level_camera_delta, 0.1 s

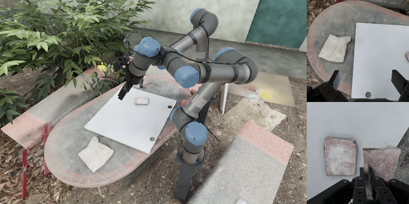R -93 852 1116, 0 100 0, -6 0 100, 9. L -142 567 685, -43 88 19, 35 -3 94, 88. Camera 982, 0 67 74, 100 0 0

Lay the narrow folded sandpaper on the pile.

R497502469500500500492
